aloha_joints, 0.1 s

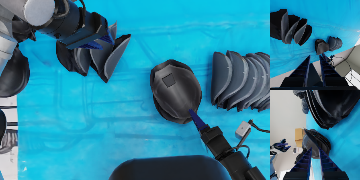R joints 25 -43 34 -110 -46 -18 -33, 272 -158 68, 88 36 -31, -24 -22 -95, 25. L joints -67 41 -33 -73 88 91 45, 440 65 226, -3 -49 -87, 14 -86 49, 34. Camera 146 13 1132, 19 -1 -98, -7 -100 0
[-1.165, 0.720, -0.568, -1.275, 1.531, 1.589, 0.778, 0.33, 0.443, -0.745, 0.598, -1.928, -0.802, -0.322, -0.584, 0.24]

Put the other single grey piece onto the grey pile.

[-1.165, 0.720, -0.568, -1.275, 1.531, 1.589, 0.778, 0.33, 0.526, -0.815, 0.603, -1.986, -0.791, -0.382, -0.573, 0.24]
